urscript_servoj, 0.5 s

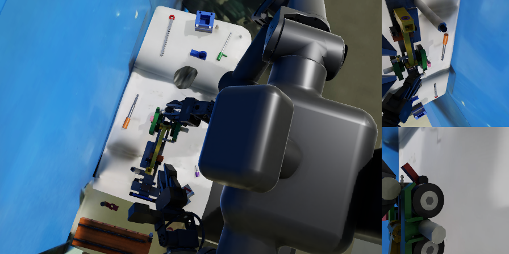R joints -6 -53 72 -125 125 2 65, 274 -132 65, 77 3 -64, -3 100 1, 24. L joints 36 61 -22 -140 73 12 11, 213 66 159, 46 -73 -50, -33 -66 67, 27. Camera 124 99 1150, 6 -18 -98, -95 -32 0
servoj([-0.0961, -0.9181, 1.2496, -2.1775, 2.1884, 0.0327, 1.1413]) # right
rq_move(197) # right
servoj([0.6231, 1.0584, -0.3918, -2.4513, 1.2658, 0.2116, 0.1865]) # left
rq_move(191) # left

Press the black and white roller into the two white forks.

servoj([-0.0957, -0.9086, 1.2496, -2.1596, 2.1923, 0.0363, 1.1339]) # right
rq_move(255) # right
rq_move(187) # left
